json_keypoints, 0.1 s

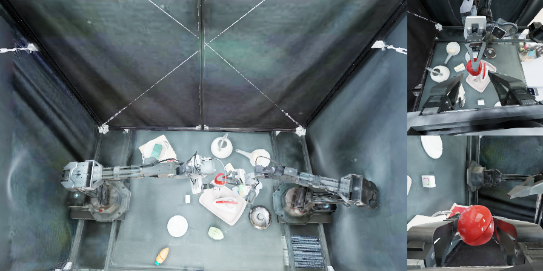R 55 -87 249, -9 93 -35, -3 35 94, 45. L 50 -51 296, 6 -74 -67, -100 -7 -1, 60. Camera -228 -13 1246, 45 0 -89, 1 -100 0
{"right": {"points": [66.0, -198.9, 291.2, 56.3, -98.4, 218.7, 54.5, -75.7, 279.3]}, "left": {"points": [42.9, 37.6, 376.8, 10.5, -54.2, 296.0, 90.4, -48.2, 296.8]}}

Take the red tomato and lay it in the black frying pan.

{"right": {"points": [66.0, -198.9, 291.2, 56.1, -96.1, 225.0, 54.6, -78.1, 273.1]}, "left": {"points": [41.6, 53.4, 397.3, 9.2, -38.6, 316.5, 89.9, -32.3, 317.5]}}
